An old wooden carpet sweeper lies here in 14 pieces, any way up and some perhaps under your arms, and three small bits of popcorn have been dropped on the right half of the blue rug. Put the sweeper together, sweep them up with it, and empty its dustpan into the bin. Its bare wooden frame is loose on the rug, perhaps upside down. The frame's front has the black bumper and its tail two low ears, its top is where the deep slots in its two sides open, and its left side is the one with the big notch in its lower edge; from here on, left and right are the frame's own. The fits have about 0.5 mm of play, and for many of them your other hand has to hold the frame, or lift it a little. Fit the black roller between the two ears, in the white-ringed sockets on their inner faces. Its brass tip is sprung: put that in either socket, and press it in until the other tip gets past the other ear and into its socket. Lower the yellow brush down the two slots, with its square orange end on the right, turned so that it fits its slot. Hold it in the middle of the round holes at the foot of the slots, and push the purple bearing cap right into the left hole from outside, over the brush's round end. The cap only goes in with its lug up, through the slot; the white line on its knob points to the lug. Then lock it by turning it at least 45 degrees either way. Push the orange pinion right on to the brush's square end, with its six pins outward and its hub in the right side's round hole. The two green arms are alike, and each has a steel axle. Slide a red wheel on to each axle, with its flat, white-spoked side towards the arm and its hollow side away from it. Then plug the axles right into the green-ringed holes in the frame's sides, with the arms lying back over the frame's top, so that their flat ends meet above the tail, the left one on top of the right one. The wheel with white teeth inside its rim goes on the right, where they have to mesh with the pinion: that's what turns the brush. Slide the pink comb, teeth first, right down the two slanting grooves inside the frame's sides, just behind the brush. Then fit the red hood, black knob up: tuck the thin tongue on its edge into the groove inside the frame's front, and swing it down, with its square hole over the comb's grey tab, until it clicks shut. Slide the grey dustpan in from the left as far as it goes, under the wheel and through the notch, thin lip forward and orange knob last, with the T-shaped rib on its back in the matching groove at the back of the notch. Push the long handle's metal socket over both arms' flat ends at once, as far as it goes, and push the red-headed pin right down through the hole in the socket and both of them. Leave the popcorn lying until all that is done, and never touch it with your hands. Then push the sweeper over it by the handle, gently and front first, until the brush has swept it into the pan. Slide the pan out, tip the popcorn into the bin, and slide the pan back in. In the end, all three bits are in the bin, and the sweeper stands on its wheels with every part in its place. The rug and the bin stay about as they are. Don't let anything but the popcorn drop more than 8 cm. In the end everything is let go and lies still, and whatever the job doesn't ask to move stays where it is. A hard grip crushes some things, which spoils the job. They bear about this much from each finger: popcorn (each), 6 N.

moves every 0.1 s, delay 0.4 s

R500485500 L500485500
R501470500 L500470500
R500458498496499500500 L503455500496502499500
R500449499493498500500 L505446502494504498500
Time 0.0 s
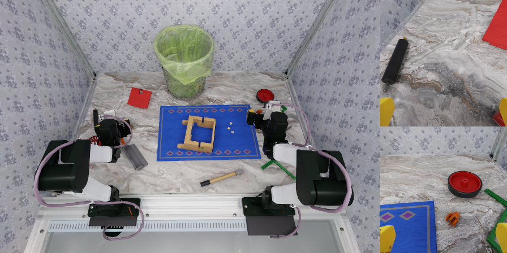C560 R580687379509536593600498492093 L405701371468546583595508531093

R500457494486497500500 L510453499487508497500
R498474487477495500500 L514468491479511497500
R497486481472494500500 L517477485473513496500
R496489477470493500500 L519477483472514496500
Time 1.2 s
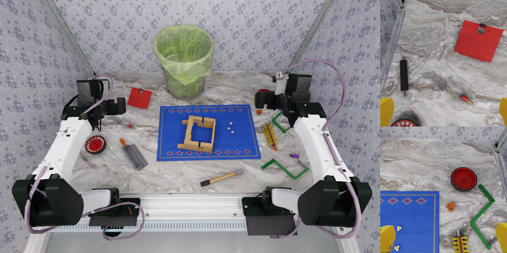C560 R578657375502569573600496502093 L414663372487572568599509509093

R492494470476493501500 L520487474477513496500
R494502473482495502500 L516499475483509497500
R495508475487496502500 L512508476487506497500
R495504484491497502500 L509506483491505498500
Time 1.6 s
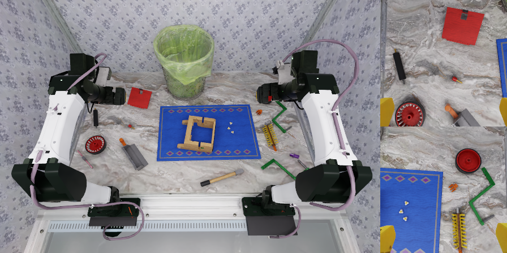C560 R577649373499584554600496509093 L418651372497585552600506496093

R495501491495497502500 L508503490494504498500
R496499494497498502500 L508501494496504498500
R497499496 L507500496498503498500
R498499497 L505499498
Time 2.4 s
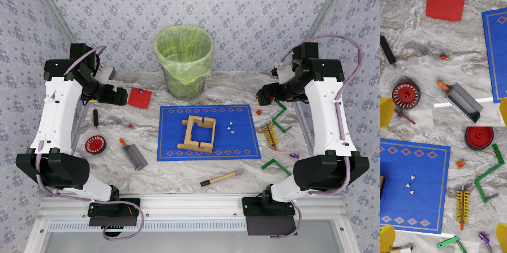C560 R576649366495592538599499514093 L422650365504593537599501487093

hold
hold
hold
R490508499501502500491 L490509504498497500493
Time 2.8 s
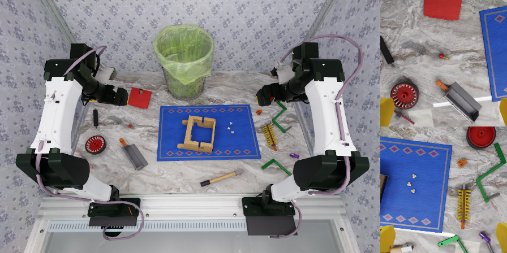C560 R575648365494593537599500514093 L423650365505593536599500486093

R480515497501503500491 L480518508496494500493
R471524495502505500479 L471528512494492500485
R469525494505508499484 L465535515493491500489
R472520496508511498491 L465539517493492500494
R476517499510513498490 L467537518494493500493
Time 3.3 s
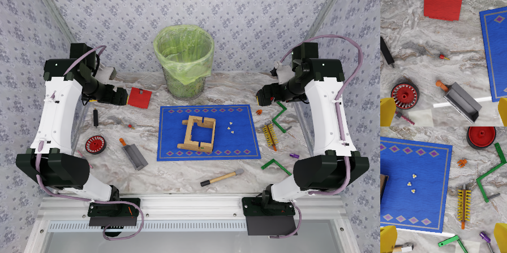C560 R574650365494593537599501515087 L422650365505593536599500486089

R478516502510514498491 L468535518495493500493
R480518502510514498486 L469534517495493500490
R479518502510514498490 L469534516495492500493
R479518502510514499486 L468534515495492500490
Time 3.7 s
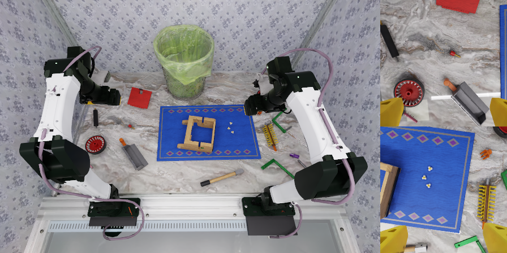C560 R561660361493594534599502515067 L413658368502596528600499495075

R479517502510514499490 L467533515495492500493
R480517502511514499486 L466532516496492500490
R479518502510514499490 L466530517496492501493
R479519502510514499493 L465528517497492501493
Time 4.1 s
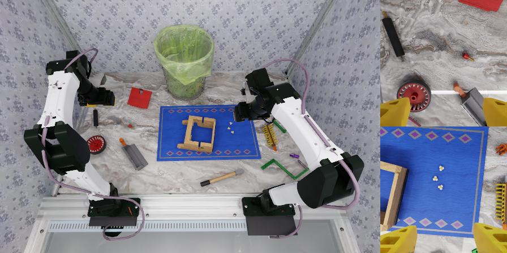C560 R551668359495593536599501510050 L405668373502598521600498502062

R479520503510515499500 L465528517497492502500
R479525503509515499500 L464529515496491502494
R479528503508514498500 L464529514495491502500
R478529502508514498500 L466527512495491502500
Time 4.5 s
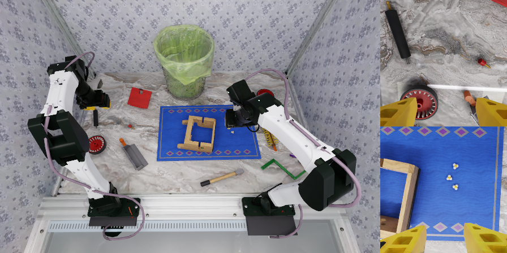C560 R541674357497592539600501505033 L398678376502599514600497509051

R476529502508514498500 L469524508495492502500
R476529501509514499500 L471522504495492502500
R486527504508513499500 L469524504494491503500
R497523507508512499500 L468527504492490503500
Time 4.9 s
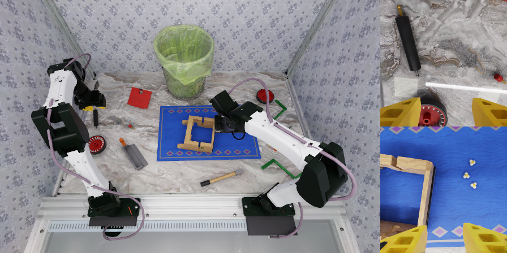C560 R531681355500591542600501498032 L390686382503599511599496515044

R505515509507510498500 L473523500492491502500
R509512510507508498500 L476524494491492502500
R511512509506507497500 L479522490491492501500
R512513508505506497500 L479521491492492502500
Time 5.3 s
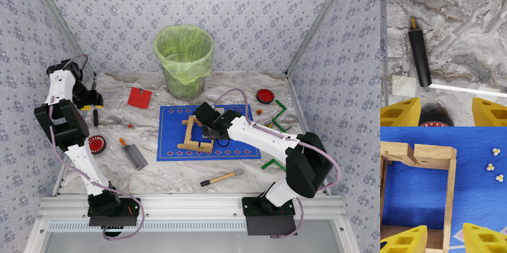C560 R521690353502590544600501492032 L383692387502600510598496519044

R512513507504506496500 L479521491492493502500
R512511506504506496500 L483518489492494502500
R512508506504505496500 L486516489493494502500
R513507505504505496500 L488516488493495502500
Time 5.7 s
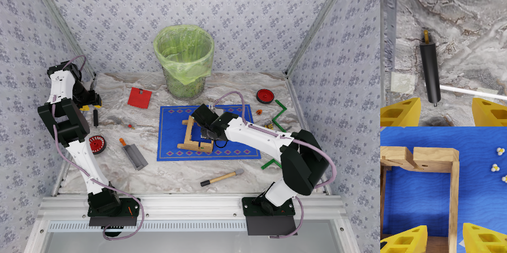C560 R521693355503589546599503489032 L379697390502600507597497523044

R514506505504505496500 L489517487493495502500
R514506504504505496500 L489519488494495501500
R514506504504505496500 L489522488494495501500
R512504504503505496500 L489523488494495501500
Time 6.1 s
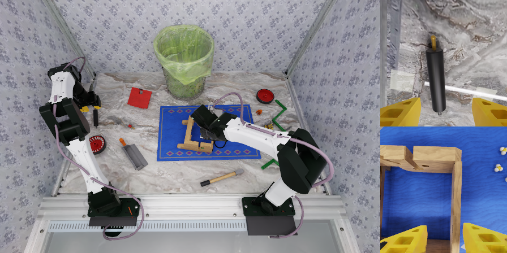C560 R520694355502589546599503489032 L377701390501600506597497525044

R508501504503504498500 L489521488494495502500
R504499503502503499500 L489519490495496502500
R502500501 L489517490495496502500
L489516490495496502500
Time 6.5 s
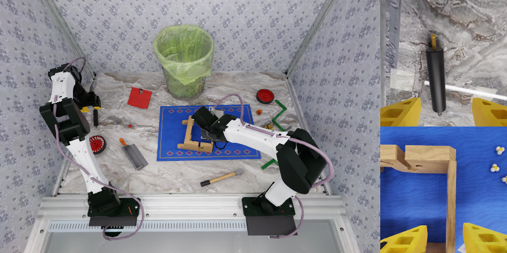C560 R522696355505588547599501487032 L377702390502600504597497525044

L489516490495496502500
L490514491495496502500
L492509494497497501500
L496504497
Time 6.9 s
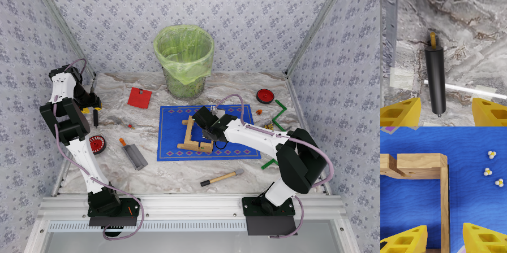C560 R524695356508587549599500484032 L377703389502600504597497525044

hold
hold
L501497501
L501497501
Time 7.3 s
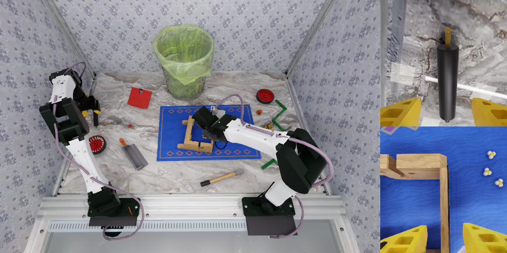C560 R524695356508587549599500484032 L374707387500600500596500529044

L501497501
L501497501
L501497501
L501497501
L501497501
L501497501
R500507502 L503504500
R500512504 L505510499500501500500
R500515505500499500500 L506514499500502499500
R498512505 L504509500
R497510505502498502500 L502506503
R496508506502498502500 L502506504
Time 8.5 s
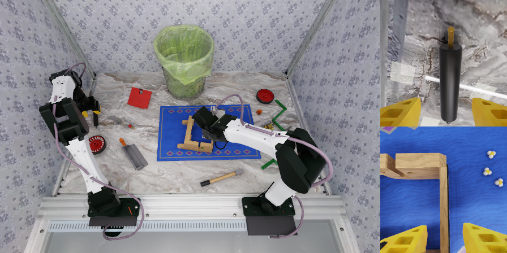C560 R524696356509587549599499483032 L374708387500600499596500529044

R496509506502498502500 L502507503
R496509505501497502500 L502507503
R496508504501497502500 L503506503
R496507504501497502500 L503506502
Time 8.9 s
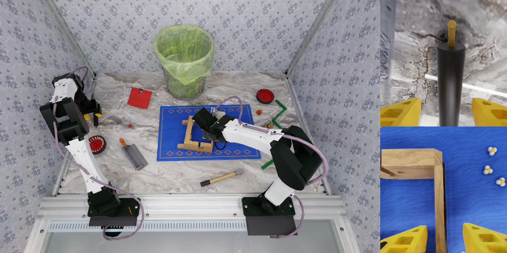C560 R525700357510587548598498482032 L374712385501600498596500529044

R496507504501497502500 L503506502
R496506503501497502492 L503505502501501500494
R496504502501498502492 L503503502501501500494
R495503501501498502495 L503502502
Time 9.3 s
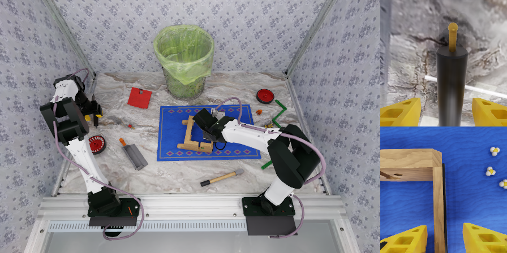C560 R525702358510587548598498482032 L374714386501600499596500529044

R495502501500498502500 L504502501
R495502501 L504502501
R496502500 L504502500
R497502500500498501494 L503501501500501499493
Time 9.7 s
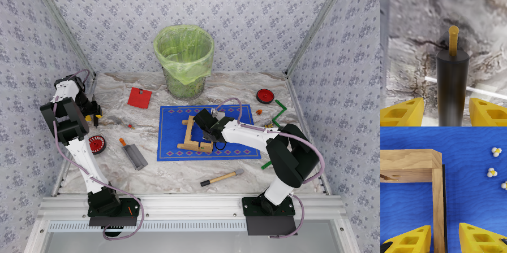C560 R525703359510587549598499482025 L374715386500600499596500529039

R498501500500498501494 L503500501500501499493
L503498502
L502498502
L502498502
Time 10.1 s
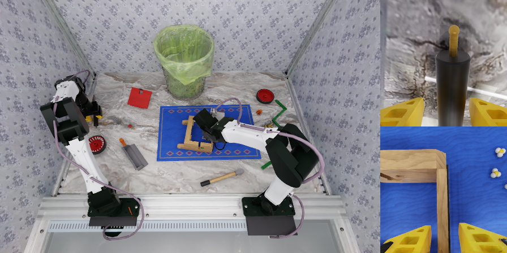C560 R524703359508587549599500483023 L374716386500600499596500529037

L501499501
R501499500500501500481 L500498501500501500468
R501499500500501500481 L500498501500500500468
R501499500500501500493 L499498501500500500480
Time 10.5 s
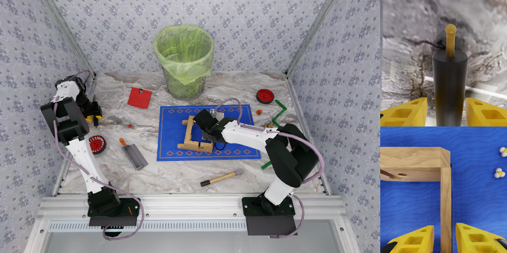C560 R524704359507587549599500485019 L374716386500600499596500529032

R501499500500501500493 L500499500500500500480
R501499500500501500493 L501501498499500500480
L501502497
L501502498
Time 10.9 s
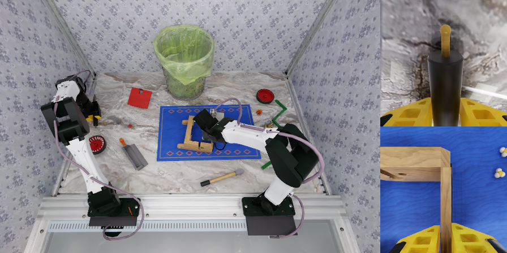C560 R524704359507587549599500485008 L374716386500600499596500529021

L501502497
L501501498
L501502498
L500502498
L500501498
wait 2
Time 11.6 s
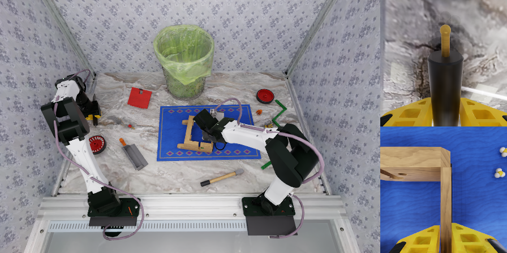C560 R524704359507587549599500485008 L374715387500600500596500529021

hold
R500494500500499500493 L501486500
R499489501500498500493 L502471501500501500490
R499489501 L502472502
R496488503500493500493 L506468495502502501490
R493488505501488500493 L511465485501504502490
R491488506501485501493 L512458481501505503490
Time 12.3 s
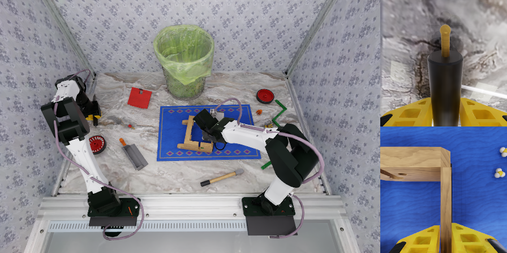C560 R524704359507587549599500485008 L375714386501600499596500528021

R488489506501481501493 L515448480505507505490
R485490505501478501493 L517446479507509507490
R482490505501476502493 L520450475506510508490
R481491502501479502493 L513461485507508508490
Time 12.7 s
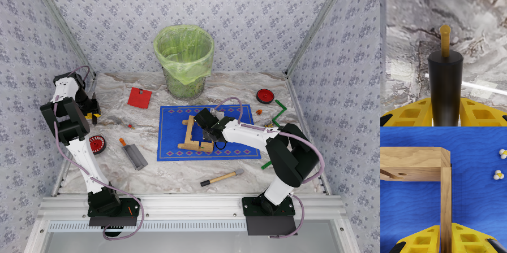C560 R524703360507587548599500487008 L377709384501600497596500527021

R478492503501475503493 L513469488507509508490
R476492504501472503493 L515475487507510508490
R475492506501468503493 L520475485508511509490
R474492506501466503493 L522471487510512510490
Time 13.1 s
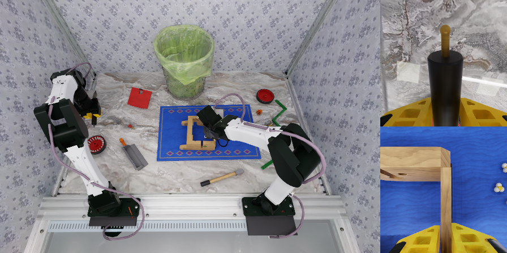C560 R525703362503587549600498498008 L384697377499600498598502520021

R472492506502464503493 L522470490512512511490
R470492507502464503493 L522473491512512511490
R469492508502463504493 L521477491512512511490
R468492509502463504493 L521478491512512510490
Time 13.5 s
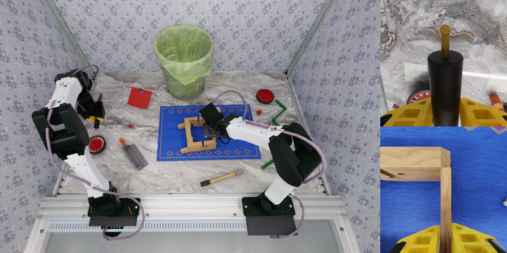C560 R522703364495588547599498516008 L392692369495600498599505510022

R469493510503467504493 L524479490512512510490
R471492509503470504493 L527479490513513511490
R472492507503472504493 L530480489513513511490
R475492506503477505493 L520482494512509509490
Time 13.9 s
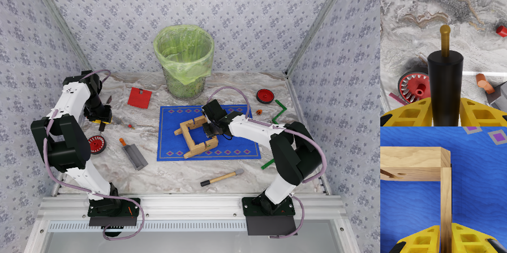C560 R519703365483589542591498541008 L402687363489599503599511497022

R477492506503478505493 L519484494512508509490
R478492506503478505493 L521486493512508509490
R477492507503477505493 L529487489512510510490
R478492506502480504493 L522486494512507507490
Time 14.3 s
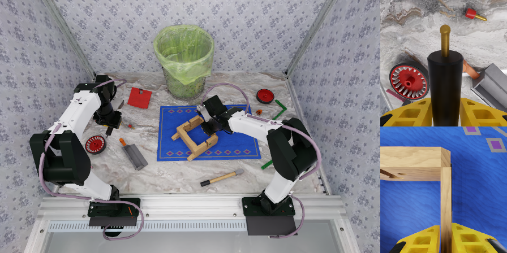C560 R516703367474589537580499559008 L414684356483598509596519481022

R478492505502480504493 L521486495513505507490
R478492504502479504493 L522488493513505507490
R478492504502477505493 L530490489513508508490
R480492503502480505493 L522489493512506506490
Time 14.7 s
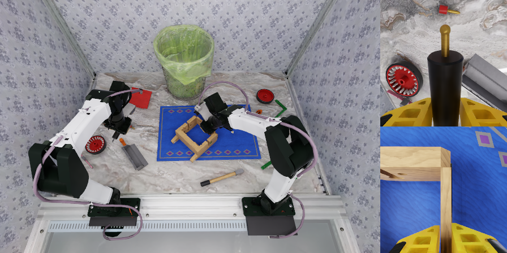C560 R514703369469589533571499570008 L424682351478596516591526467022

R480492503501480505493 L520490494512505506490
R479492503501479505493 L521491493512505506490
R478492505501478505493 L529493489513508507490
R480492503501481505493 L522492493512505505490
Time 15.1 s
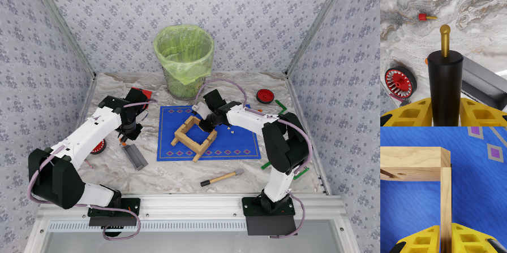C560 R511703370465589529561499579008 L435682347474594523584533457022

R481492502501480506493 L520493493511504505490
R481492501501479506493 L521494493511504505490
R480493503501478506493 L529497489511507507490
R481492502501481506493 L521499493509505506490
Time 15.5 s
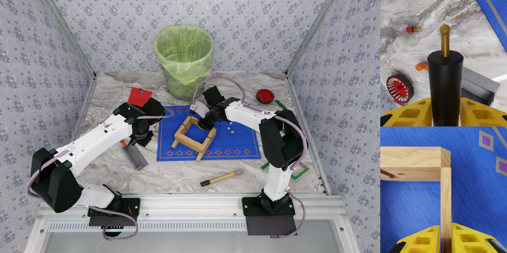C560 R509703372461589523550499586008 L446682343473591531575541448022

R481492501501481506493 L520501495509504507490
R481492500500480506493 L523500496510505507490
R480492501500478506493 L531501493510509507490
R482492501500481506493 L526497497509506505490
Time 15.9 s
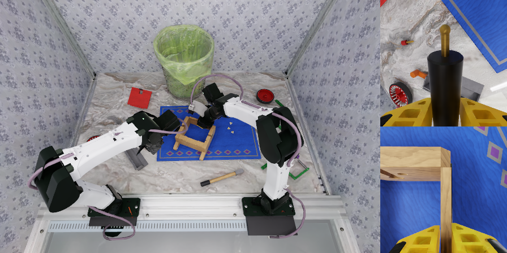C560 R507703373459589518538499592008 L456681338473588540567547443022

R482493499500481506493 L526496500510506503490
R482493498500480506493 L529497501511506504490
R481493500500479506493 L536501497511510505490
R483493499499482506493 L529500499510507504490
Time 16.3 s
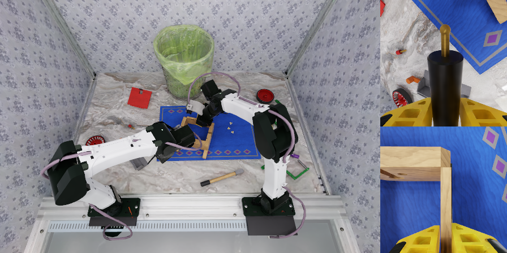C560 R505703374457589512526499597008 L465685333471584545556553436022

R484493498499482506493 L529500501511507503490
R485493497499481506493 L533501503511508502490
R484494498498479506493 L540505501512510503490
R485494497498482507493 L533504503510508501490
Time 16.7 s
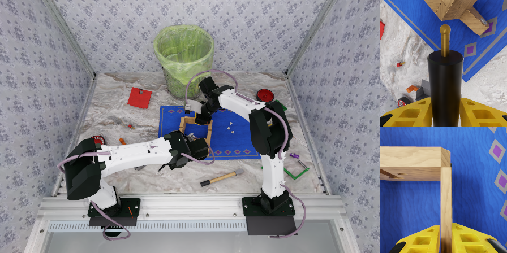C560 R503702376456589507513499599008 L475688330471581551545559432022

R487494494498486507493 L533508506510508500490
R490494491498490506493 L534511509510508500490
R490494492497493506493 L538515509511509500490
R489494494498494506493 L537521511510509500490
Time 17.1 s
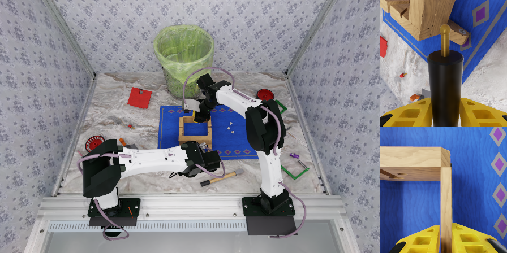C560 R501702378455589501499498600008 L484692327471577557533564430022

R489494495498495506493 L532520513509508499490
R489494496498496506493 L529517516509507498490
R490494496498497505493 L523508514508505497490
R493496497499498504493 L518504517508503496490
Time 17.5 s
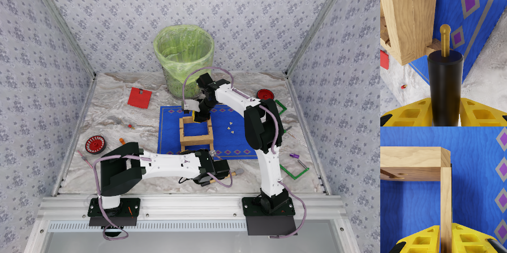C560 R501702377455589498493499600008 L492699326472574561524567430022

R496498497 L514502519507502496490
R497500498 L511501520507501496490
R499501498 L508502520507501497490
R499501499 L505501521507500497490
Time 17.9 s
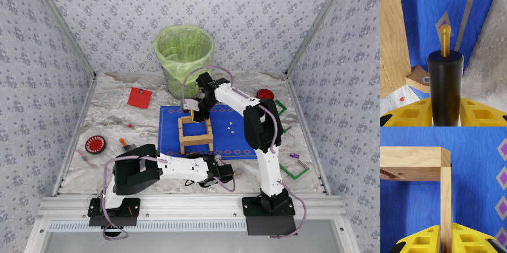C560 R499701377452588496490499599008 L497707328473572564519569430022

L503501521507500497490
L501502520506500498490
L499504519506499499490
L497505519506499500490
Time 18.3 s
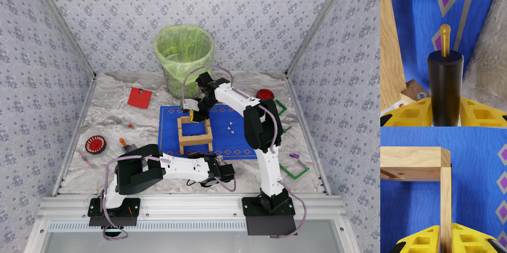C560 R498701377450587495489500599008 L500709329476572565518569430022

L497505517506499500490
L497502515506500500490
R502501499 L498500513506500500490
R502501499 L498498512506499500490
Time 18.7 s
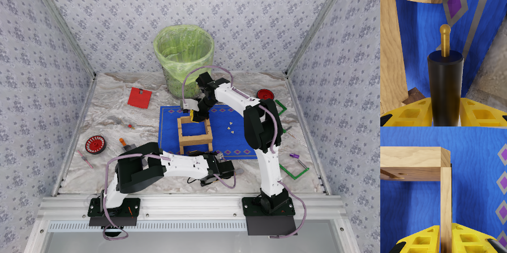C560 R498701377450587495489500599008 L501710332477572565519569430022

L497498512506499499490
L497498512506499500490
R500498501 L497498510505499500490
R500498502 L499498507503499500490
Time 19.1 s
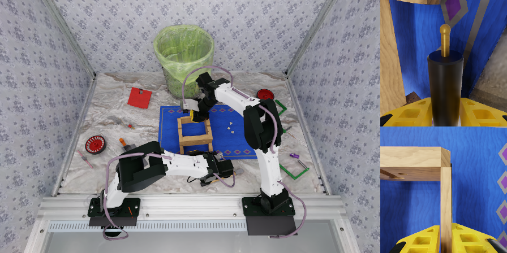C560 R499701376451587494489500599008 L501711333477572566519569430022

R500498502 L500499503
R500498502
R500498501
R500498501
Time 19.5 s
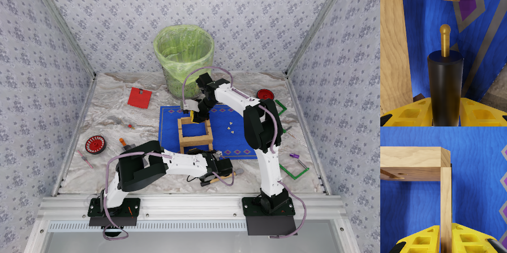C560 R499701376451587494489501599008 L500711335477569568519572433022

R500498501
hold
L502500501
L503501502
L504501503499501500490
L506499504
L508498504498501498490
L510498504498501498490
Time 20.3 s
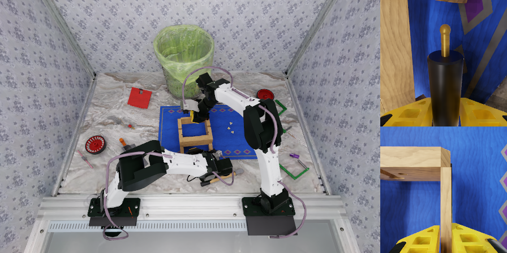C560 R499701376451587494489501599008 L500711336476569569519573434022

L511498504498501497490
L512497503498500497490
L512497502499500497490
L512497502499500497490
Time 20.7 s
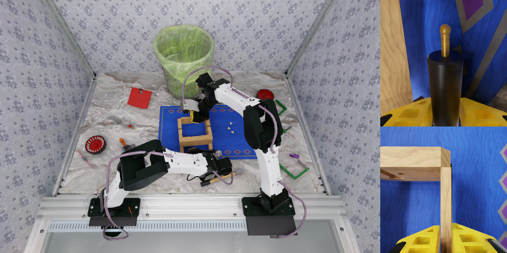C560 R498701376451587494489500599008 L499712337475569569517573433022

L510497501498500497490
L509498500
L510497500
L510498500
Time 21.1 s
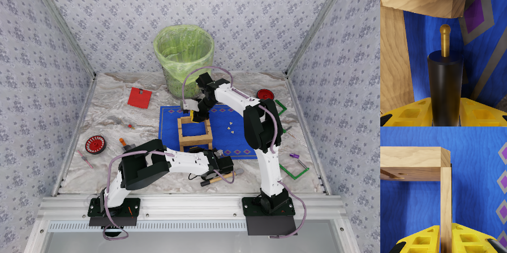C560 R498701377451587495489500599008 L501712338476569569517573433022

L508498499
L506498498
L504498498
L504498498
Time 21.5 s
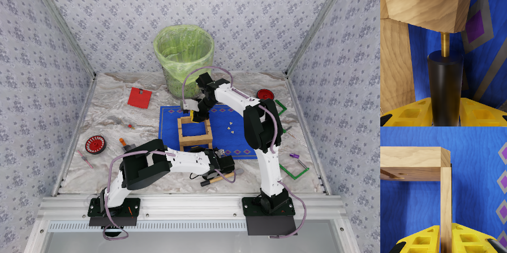C560 R498701377451587495489500599008 L503712338477569569518573434022

L504498498
L503499498
L502499498
L502500498
L501500498
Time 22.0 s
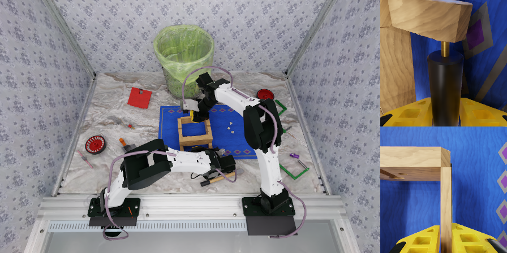C560 R499701377451587495489500599008 L504712338477569569518572434022

hold
hold
hold
L503501501
